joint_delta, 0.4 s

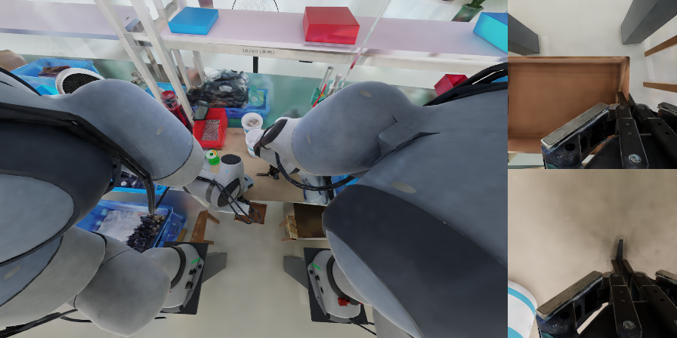R joints 73 22 -42 -140 67 149 -117, 417 -64 26, 0 28 -96, -100 1 0, 8. L joints -22 13 -16 -159 -14 157 -18, 228 100 -22, -29 2 -96, 9 100 -1, 4. Camera 66 4 710, 48 2 -87, 4 -100 -1

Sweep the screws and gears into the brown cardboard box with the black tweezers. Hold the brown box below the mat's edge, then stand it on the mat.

R494494500499503498493492 L503503517523516477490496
